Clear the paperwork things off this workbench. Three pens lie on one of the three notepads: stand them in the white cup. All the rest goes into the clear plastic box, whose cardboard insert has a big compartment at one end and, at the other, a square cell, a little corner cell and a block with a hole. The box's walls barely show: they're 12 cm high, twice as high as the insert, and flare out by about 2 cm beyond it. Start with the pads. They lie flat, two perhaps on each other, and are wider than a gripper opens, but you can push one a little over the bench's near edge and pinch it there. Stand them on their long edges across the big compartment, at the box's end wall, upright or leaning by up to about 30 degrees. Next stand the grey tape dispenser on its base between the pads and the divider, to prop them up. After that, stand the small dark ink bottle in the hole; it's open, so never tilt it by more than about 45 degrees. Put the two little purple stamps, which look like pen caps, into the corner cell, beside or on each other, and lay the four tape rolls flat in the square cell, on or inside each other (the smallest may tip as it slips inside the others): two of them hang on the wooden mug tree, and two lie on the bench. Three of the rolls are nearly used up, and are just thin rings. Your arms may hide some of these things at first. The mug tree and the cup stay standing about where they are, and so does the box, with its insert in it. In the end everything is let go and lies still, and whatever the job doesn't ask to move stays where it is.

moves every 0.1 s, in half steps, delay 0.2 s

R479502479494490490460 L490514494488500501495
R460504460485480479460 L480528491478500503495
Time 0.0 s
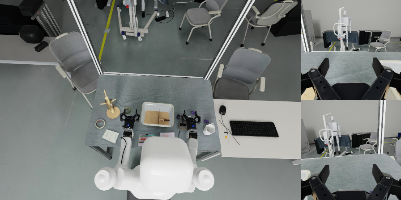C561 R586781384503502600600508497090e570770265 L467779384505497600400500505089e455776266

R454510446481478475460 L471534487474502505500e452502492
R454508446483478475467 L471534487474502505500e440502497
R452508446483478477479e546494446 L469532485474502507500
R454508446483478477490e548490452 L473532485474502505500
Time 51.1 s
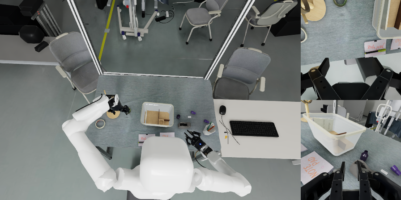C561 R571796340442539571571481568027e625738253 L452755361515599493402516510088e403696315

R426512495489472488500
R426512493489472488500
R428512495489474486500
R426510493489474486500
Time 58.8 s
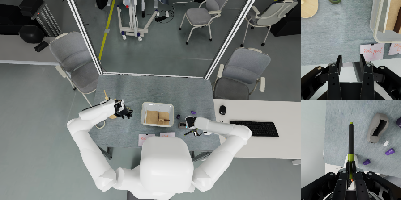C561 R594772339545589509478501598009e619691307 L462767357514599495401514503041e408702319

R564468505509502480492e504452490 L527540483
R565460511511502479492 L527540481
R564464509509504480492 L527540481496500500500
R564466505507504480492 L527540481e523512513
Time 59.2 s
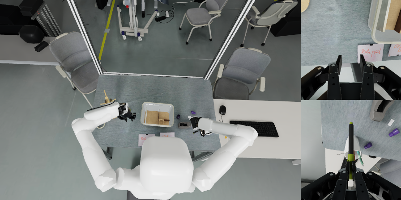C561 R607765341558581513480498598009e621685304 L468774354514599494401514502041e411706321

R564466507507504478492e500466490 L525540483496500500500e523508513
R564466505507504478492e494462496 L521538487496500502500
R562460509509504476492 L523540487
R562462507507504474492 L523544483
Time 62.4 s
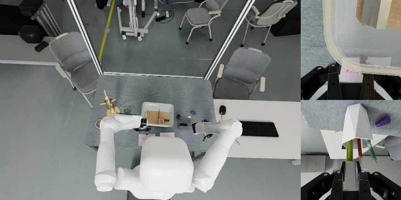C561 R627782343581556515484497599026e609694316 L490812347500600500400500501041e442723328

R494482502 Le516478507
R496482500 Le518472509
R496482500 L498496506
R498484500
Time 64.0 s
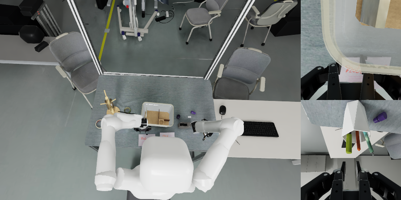C561 R626777343581556515484497599026e608690316 L490812347500600500400500500041e445720329

L536530492516502499520
L526540493512500499500
L510540498506498500500e528518495
L504538494e526510497
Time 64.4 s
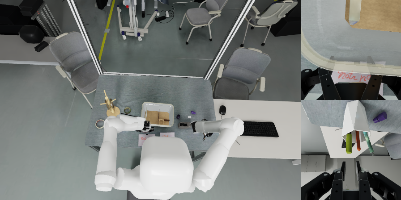C561 R626777343581556515484497599026e608690316 L497818347500599513400500500070e449724328

L496524504
L500516502
L498510498
L498504498
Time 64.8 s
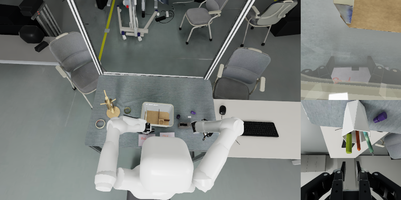C561 R626777343581556515484497599026e608690316 L497822348500599514400500500070e452726327

L498502490
L499502484500502500500
L497504480
L497502480
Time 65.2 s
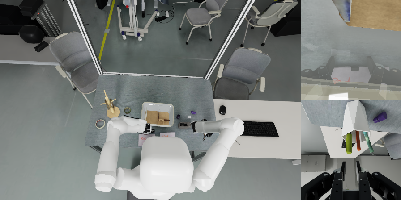C561 R626777343581556515484497599026e608690316 L497822346500599514400500501070e452726327

L497502480498500502500e504492502
L497502480e506490504
L499500484
L499500482500502500500
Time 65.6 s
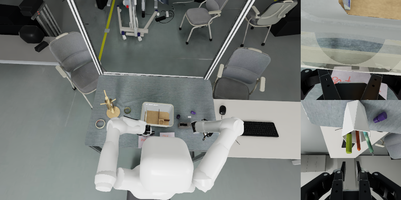C561 R626777343581556515484497599026e608690316 L497823342500599514400499502070e452726327

L497502482
L497502480498502500500
L497502480e504492502
L497502480e506490504
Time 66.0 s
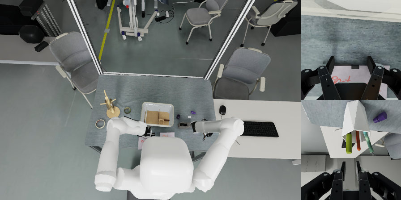C561 R626777343581556515484497599026e608690316 L497822339500599514400500504070e452725328

L498500490
hold
L500490500
L500480500
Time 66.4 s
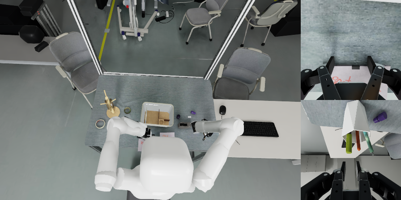C561 R626777343581556515484497599026e608690316 L497823336500599513400499504070e452724328

L498460510
L497444518
L497460518
L498486510e502478504
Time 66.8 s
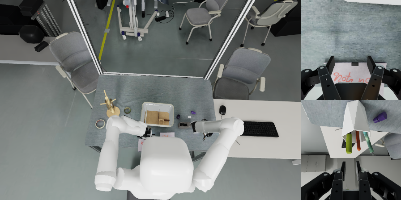C561 R626777343581556515484497599026e608690316 L497816337500599513400499504070e452721329

Le506490502
hold
hold
hold
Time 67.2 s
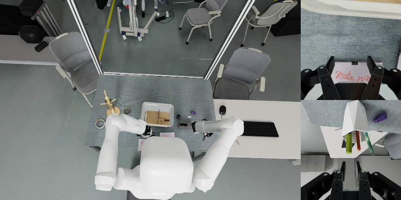C561 R626777343581556515484497599026e608690316 L497814338500599513400499504070e451717330

R486494501500498500540 L501488476499496484474
R470490503500496500540 L502478450497490468474
R460488506500494500540 L495476434494486464483
R458488506500494500532 L495478434494484464500
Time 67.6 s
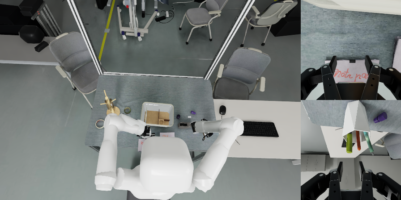C561 R623776343581556516483497599057e607689317 L498811334511599513401511501047e445717329

R460488506500496500520e465482522 L495484432494482466500
R460488508502496502509e459478522 L491488432497478468500
R460484510502492500500 L491494432501476468500
R460486506500492500500 L489500432501476470500
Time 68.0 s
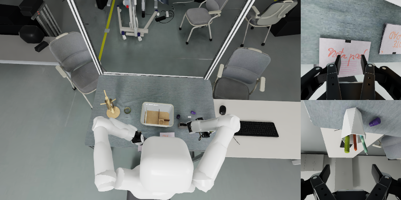C561 R615774344581556518480497598088e602687320 L498807321534593515407535489045e428722325

R460488504 L487508435501474472500
R460486506500496502500e461480516 L485512439503474474500
R460486506502494502500e455476518 L481518443503472474500
R460484508502492500500 L482522447505472476500e455564430
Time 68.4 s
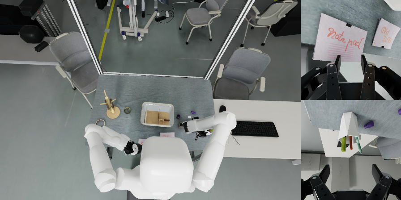C561 R607771344580556521476498597088e595684323 L497807310551581529423558474045e415734314

R460486506500494500500 L480530453505472478500
R460486506500494500500 L482530459505472476500
R458488506502494502500e454478512 L479534471509470478500
R458488504502494502500e448476512 L479536475509470480500
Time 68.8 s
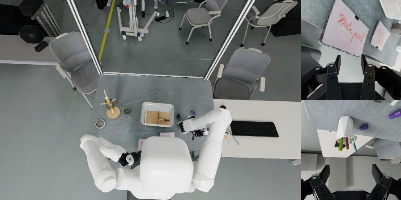C561 R599768345579556524472498596088e587680325 L494811303558567546442574466045e409745301

R460484508502492500500 L479536481511472479500
R462486506500494500500 L479532489513474479500e489546422
R462488504500494500500 L484528499513476481500e493540424
R468490503e454480504 L482524501509480486500
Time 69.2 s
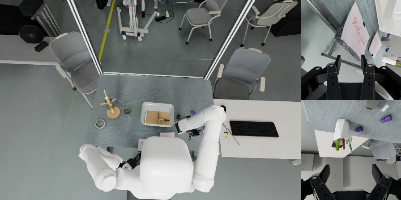C561 R593766346578556527469497595088e580677327 L491815302557553562459584465045e408753291

R474492503e452478502 L486518503507484488500
R484490507 L496510500504492494500
R488496505502496500500 L498506502504492496500e496514460
R488496503 L496504508508492492500e496516452
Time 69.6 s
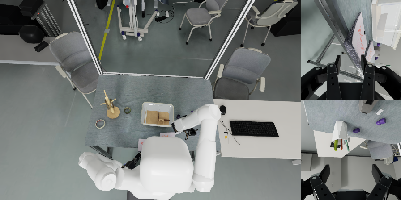C561 R587764346578556529467497594088e574674327 L488819303554545571470589466045e408758281

R484496503 L488510503506490494500
R482494503e476488499 L490508504506490494500
R484496503500498502500e474488499 L496506508508490492500
R488494505 L498506504506494494500e502512462
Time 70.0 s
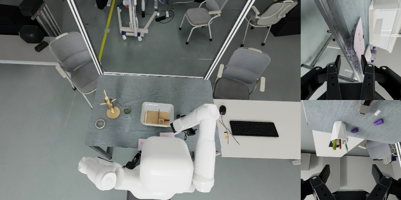C561 R585763346577556530466498594088e572673327 L487819305552537577477593470045e408760275

R496498502 Le496508466
L494506494
L496504496
hold
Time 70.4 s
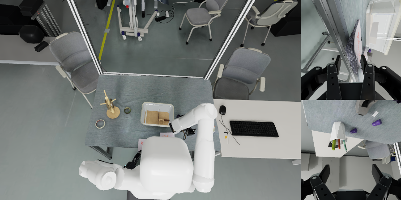C561 R584762346577556531465497594088e569672327 L488820306551534579481594472045e409762271

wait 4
L513502521
L526502543
L530496547
L524496535e514508503
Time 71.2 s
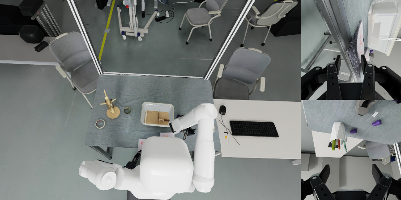C561 R584762346577556531465497594088e569672327 L490821310550535579480594471045e410763272

L513484517e500502492
L504470502
L502460496
L500456500
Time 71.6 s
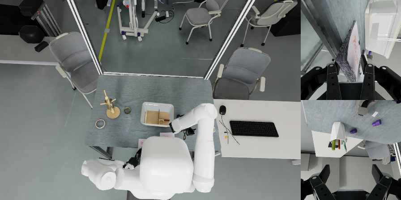C561 R584762346577556531465497594088e569672327 L492818313550534579480594472045e410763273

L500466504500498500460
L498480504500498500460e491496488
L500490504500500498468e495500488
L500498498500500498488
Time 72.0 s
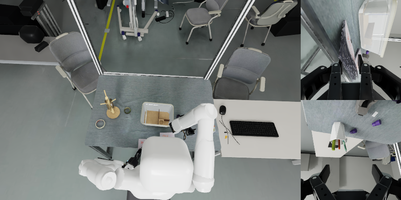C561 R584762346577556531465497594088e569672327 L492812314550535580480594472012e408761273

L502462500500500498490
L502426500500500500490
L500444504502500498490
L500480504e494496494
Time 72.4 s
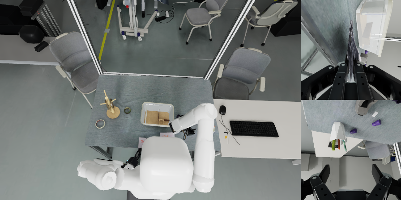C561 R584762346577556531465497594088e569672327 L492805313550535579480594471011e406760271

L500496502e500502492
hold
hold
hold
